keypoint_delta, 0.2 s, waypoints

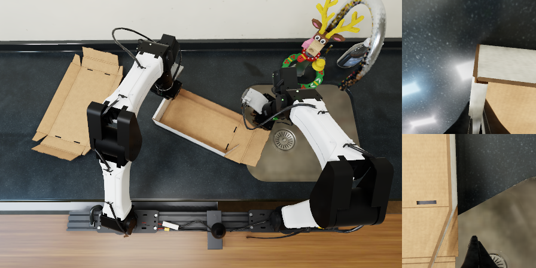R 179 711 258, -30 94 17, 44 -3 90, 0. L -130 730 346, -4 100 -2, 90 3 -44, 8. Camera 780, -1 96 26, 100 1 0

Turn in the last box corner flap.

R504530498500500493500501493 L500502500489499502504499495
